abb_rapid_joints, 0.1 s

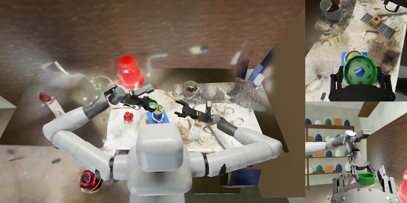R joints 84 77 -118 -111 99 -48 57, 329 -121 318, 17 89 42, 98 -18 0, 68. L joints -105 57 93 -117 -87 47 -22, 379 23 265, 19 -68 -71, -96 -28 0, 70. Camera -124 25 1135, 52 -1 -86, -3 -100 -1
T_ROB_R: MoveAbsJ [83.9,77.2,-118.4,-110.8,98.8,-47.7,56.8], vmax, fine, tool0;
T_ROB_R: g_MoveTo 67.7;
T_ROB_L: MoveAbsJ [-105.1,57.1,93.2,-116.8,-87.3,47.3,-21.6], vmax, fine, tool0;
T_ROB_L: g_MoveTo 69.7;

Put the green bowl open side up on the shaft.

T_ROB_R: g_MoveTo 68.1;
T_ROB_L: MoveAbsJ [-103.3,52.4,93.4,-113.9,-88.2,46.1,-18.8], vmax, fine, tool0;
T_ROB_L: g_MoveTo 28.4;
